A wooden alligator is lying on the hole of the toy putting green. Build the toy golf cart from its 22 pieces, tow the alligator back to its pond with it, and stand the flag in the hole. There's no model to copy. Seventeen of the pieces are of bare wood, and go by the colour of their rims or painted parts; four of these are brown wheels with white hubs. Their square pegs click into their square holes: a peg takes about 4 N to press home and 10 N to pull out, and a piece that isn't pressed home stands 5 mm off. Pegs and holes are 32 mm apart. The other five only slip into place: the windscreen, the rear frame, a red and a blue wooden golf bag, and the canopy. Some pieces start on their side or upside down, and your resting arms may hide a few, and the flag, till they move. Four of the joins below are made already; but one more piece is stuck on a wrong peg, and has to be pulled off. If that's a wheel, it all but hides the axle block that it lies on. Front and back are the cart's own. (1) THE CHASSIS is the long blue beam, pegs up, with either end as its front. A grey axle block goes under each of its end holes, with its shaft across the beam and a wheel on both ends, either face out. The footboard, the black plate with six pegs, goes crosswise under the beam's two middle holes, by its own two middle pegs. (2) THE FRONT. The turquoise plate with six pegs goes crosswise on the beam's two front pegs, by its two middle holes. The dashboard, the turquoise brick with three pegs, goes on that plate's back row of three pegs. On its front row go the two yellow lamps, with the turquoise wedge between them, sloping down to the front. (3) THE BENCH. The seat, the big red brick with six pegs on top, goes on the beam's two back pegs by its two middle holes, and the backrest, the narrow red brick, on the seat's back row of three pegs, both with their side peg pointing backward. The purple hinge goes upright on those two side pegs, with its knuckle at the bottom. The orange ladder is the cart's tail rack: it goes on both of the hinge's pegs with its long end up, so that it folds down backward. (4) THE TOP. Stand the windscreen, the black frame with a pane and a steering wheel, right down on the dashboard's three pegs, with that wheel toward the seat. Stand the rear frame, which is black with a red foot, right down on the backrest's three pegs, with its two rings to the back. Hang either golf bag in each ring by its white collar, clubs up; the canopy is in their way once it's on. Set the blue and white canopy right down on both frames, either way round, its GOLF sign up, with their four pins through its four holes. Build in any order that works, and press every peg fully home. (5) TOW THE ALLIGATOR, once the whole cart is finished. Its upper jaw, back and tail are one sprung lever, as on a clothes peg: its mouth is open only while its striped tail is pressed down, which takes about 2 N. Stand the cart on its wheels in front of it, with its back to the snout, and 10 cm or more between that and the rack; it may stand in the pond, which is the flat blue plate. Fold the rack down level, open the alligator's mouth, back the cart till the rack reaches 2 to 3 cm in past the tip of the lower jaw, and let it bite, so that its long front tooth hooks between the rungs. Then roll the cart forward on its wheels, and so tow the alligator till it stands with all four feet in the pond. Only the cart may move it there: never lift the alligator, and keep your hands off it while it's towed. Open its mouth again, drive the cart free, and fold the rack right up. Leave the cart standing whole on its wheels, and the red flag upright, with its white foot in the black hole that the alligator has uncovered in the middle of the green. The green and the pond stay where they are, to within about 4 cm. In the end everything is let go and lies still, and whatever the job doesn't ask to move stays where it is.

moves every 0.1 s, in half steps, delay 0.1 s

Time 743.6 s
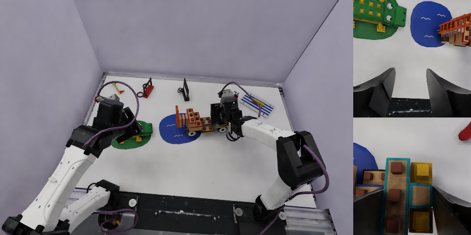C556 R556698392491562578599498513063 L461663349519571567587456522053

R474456537529494515490
R476460534527494515490
R478464534525496513490
R483462532523498512490
R483460530521498510490
